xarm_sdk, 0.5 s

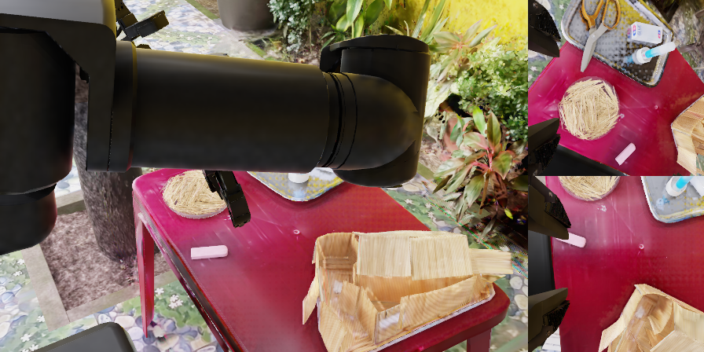R 294 41 138, 21 -2 -98, -10 -100 0, 67. L 326 363 126, 32 -46 -83, -83 -56 0, 79. Camera -25 -615 740, 40 70 -59, 86 -50 0
right.set_servo_cartesian([294.5, 40.9, 138.2, -179.9, -12.2, -5.6])
right.set_gripper_position(686)
left.set_servo_cartesian([325.5, 362.7, 126.4, -179.9, -34.1, -55.8])
left.set_gripper_position(815)

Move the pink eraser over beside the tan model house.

right.set_servo_cartesian([279.1, 84.8, 81.8, -180.4, -14.2, -18.1])
right.set_gripper_position(418)
left.set_servo_cartesian([320.6, 346.3, 72.3, -179.9, -34.7, -71.5])
left.set_gripper_position(676)
